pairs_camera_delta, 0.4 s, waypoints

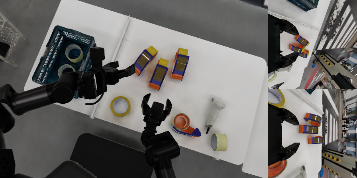R 121 42 1207, 24 -62 74, 95 29 -7, 82. L -34 -106 1086, 52 -39 76, 85 18 -50, 80. Camera 1293, 1 -19 -98

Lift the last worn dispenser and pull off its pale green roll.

R: position x=+69 y=+90 z=-18 rotation rx=-18.0 ry=-4.7 rz=-8.1 grip=+12 | L: position x=+0 y=+0 z=+0 rotation rx=-0.1 ry=+0.0 rz=+0.0 grip=-1
